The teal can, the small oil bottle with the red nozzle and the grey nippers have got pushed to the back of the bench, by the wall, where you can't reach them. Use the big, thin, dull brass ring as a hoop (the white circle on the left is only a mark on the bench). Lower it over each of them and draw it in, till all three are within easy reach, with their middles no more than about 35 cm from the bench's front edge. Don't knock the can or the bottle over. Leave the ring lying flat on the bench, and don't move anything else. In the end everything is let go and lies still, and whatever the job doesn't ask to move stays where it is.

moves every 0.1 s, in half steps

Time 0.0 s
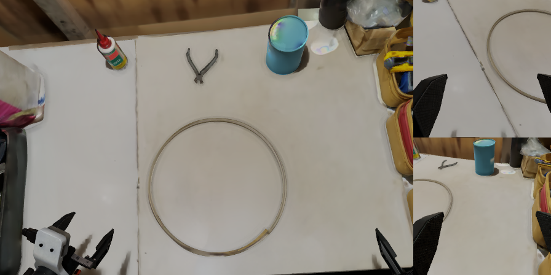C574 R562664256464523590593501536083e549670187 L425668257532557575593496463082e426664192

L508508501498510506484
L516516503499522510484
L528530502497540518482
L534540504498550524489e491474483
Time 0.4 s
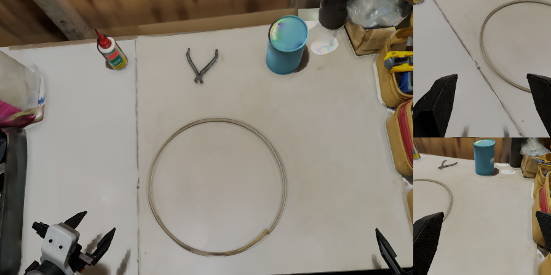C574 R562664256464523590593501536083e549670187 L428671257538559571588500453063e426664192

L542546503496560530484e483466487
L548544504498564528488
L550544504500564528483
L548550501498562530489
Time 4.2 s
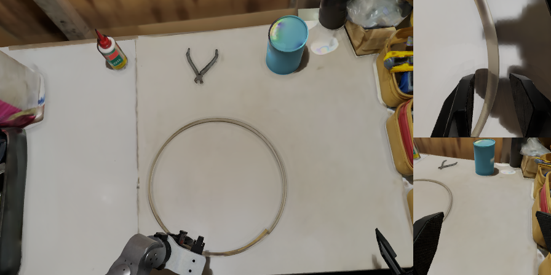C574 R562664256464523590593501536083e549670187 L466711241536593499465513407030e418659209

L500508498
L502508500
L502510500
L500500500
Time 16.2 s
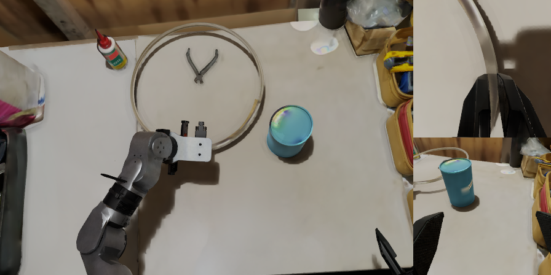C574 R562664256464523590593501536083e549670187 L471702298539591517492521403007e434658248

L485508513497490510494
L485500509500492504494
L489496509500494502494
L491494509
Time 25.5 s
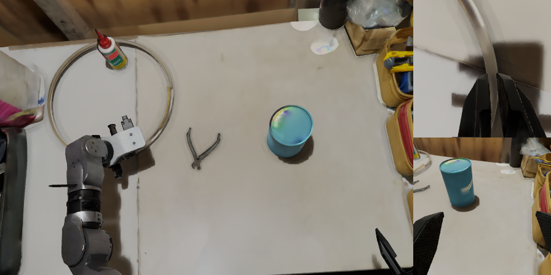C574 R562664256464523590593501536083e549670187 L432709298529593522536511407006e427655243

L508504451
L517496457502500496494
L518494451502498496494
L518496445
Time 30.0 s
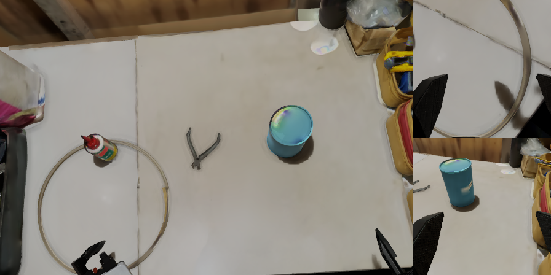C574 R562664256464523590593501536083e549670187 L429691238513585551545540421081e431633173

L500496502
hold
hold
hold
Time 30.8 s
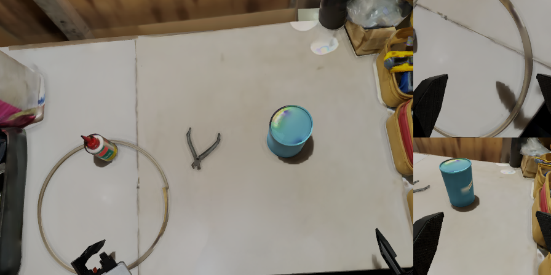C574 R562664256464523590593501536083e549670187 L429691239513585551544541420081e431633173

hold
hold
hold
hold
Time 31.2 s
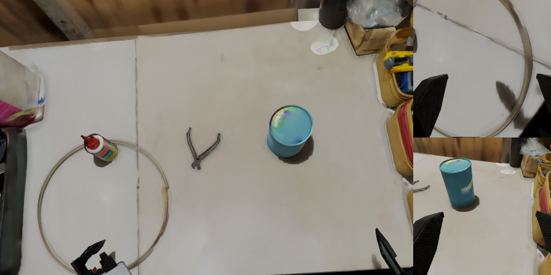C574 R562664256464523590593501536083e549670187 L429691239513585551544541420081e431633173

hold
hold
hold
hold
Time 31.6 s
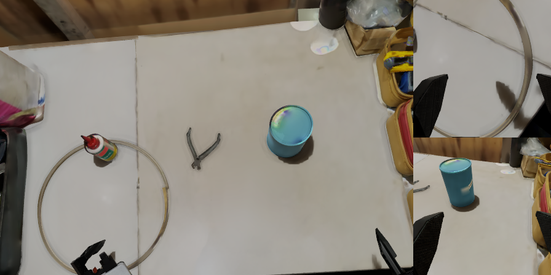C574 R562664256464523590593501536083e549670187 L429691239513585551544541420081e431633173

done
